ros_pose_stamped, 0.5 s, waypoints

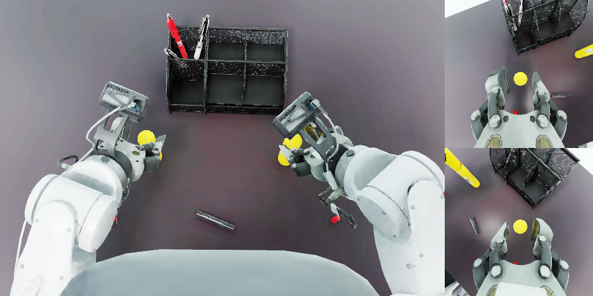R 444 -121 130, 50 50 -70, 71 -71 0, 49. L 441 134 133, 67 -24 -70, -34 -94 0, 48. Camera 172 -8 1010, 28 1 -96, 4 -100 0
right_pose: {position: {x: 0.4442, y: -0.1214, z: 0.1295}, orientation: {x: -0.853, y: -0.353, z: -0.356, w: 0.146}}
right_gripper: {position: 0.0486}
left_pose: {position: {x: 0.4410, y: 0.1343, z: 0.1327}, orientation: {x: 0.909, y: -0.160, z: 0.379, w: 0.065}}
left_gripper: {position: 0.0484}

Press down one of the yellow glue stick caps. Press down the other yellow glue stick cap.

right_pose: {position: {x: 0.4436, y: -0.1222, z: 0.1080}, orientation: {x: -0.853, y: -0.353, z: -0.355, w: 0.146}}
right_gripper: {position: 0.0453}
left_pose: {position: {x: 0.4393, y: 0.1357, z: 0.1105}, orientation: {x: 0.911, y: -0.160, z: 0.375, w: 0.064}}
left_gripper: {position: 0.0453}
